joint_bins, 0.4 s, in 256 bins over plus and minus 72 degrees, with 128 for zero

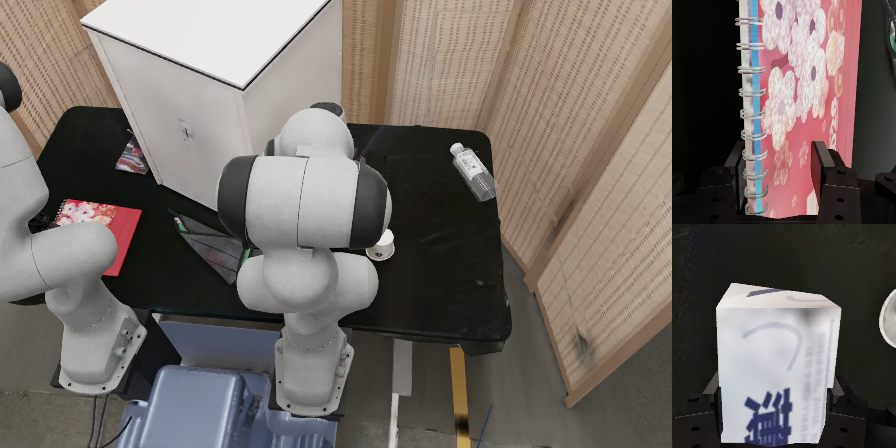R joints 6 -24 -8 -170 -6 146 -25, 320 -252 147, 0 0 -100, -29 -96 0, 45. L joints 27 34 31 -127 -40 98 44, 251 477 42, 0 -81 -59, 0 -59 81, 35. Camera -442 -343 1200, 56 5 -83, 9 -100 0

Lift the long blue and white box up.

128 128 128 128 128 128 128 17 133 128 131 140 134 118 126 181
